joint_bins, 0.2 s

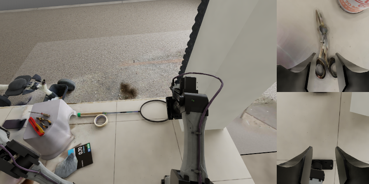R joints -11 86 111 -88 -6 -10, 276 -252 301, 47 1 -88, 0 -100 -1, 42. L joints 56 138 123 -60 -36 -65, 223 676 54, -38 49 -78, 80 59 -2, 34. Camera -42 -57 886, 64 -4 -77, -7 -100 0

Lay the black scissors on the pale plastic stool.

128 128 128 128 128 128 124 128 128 128 128 128 127 101
